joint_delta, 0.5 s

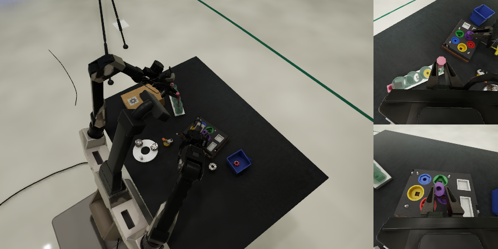R joints 42 109 -51 -64 -27 -13, 444 -45 81, 85 33 -41, 36 -93 -1, 25. L joints -9 81 -61 -7 -29 22, 429 198 174, 59 -57 -57, -68 -73 3, 18. Camera 47 -473 1038, 30 46 -84, 83 -56 -1

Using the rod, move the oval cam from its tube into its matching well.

R495504523462449519493 L502501509484501506482
